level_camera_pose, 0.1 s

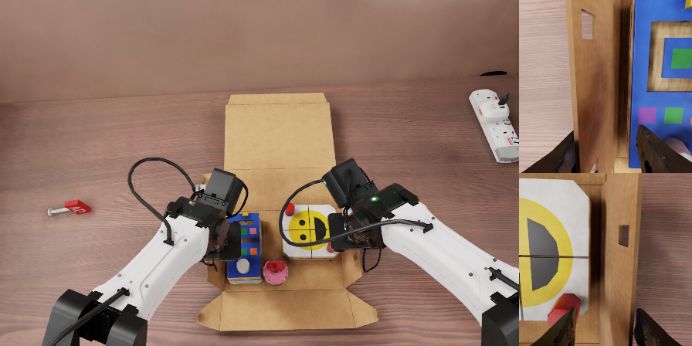R 166 807 304, 2 97 22, 100 -3 2, 35. L -96 821 287, -2 98 18, 100 1 2, 36. Camera 898, -1 87 49, 100 1 0
R542702326502597522600497502035 L476705322498598518600501502036

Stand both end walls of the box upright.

R540703325500598520600499503036 L479702326499597524600501503036
